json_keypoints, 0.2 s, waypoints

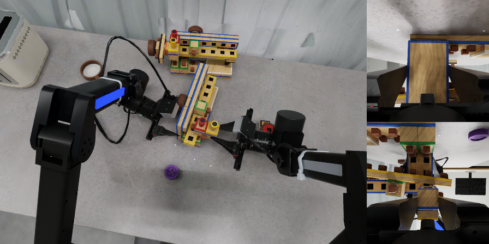R 353 -75 142, 22 95 -24, -97 22 0, 31. L 398 33 63, -21 -83 -51, 97 -24 -1, 63. Camera 134 1 757, 37 3 -93, 8 -100 0
{"right": {"points": [327.2, -188.2, 171.6, 378.2, -80.5, 142.4, 328.4, -69.1, 142.2]}, "left": {"points": [423.7, 133.4, 123.7, 438.8, 23.4, 62.2, 357.9, 43.1, 63.3]}}

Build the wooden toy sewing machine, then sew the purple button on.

{"right": {"points": [328.0, -183.4, 163.6, 364.6, -72.9, 132.9, 345.2, -68.3, 132.9]}, "left": {"points": [422.5, 133.3, 120.2, 417.0, 29.6, 56.3, 375.8, 40.0, 57.2]}}
